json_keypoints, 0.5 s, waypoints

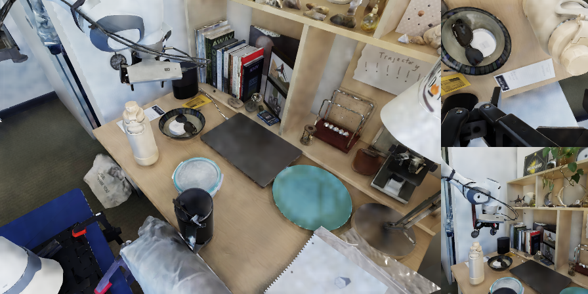R 528 215 311, 2 39 -92, -95 31 11, 88. Camera 273 -454 744, 44 53 -72, 77 -64 0
{"arm": {"points": [525.0, 168.8, 421.6, 578.5, 198.8, 305.3, 476.8, 231.9, 316.8]}}

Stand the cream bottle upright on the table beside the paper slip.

{"arm": {"points": [444.5, 162.4, 401.8, 511.0, 180.3, 289.8, 414.6, 228.0, 291.8]}}
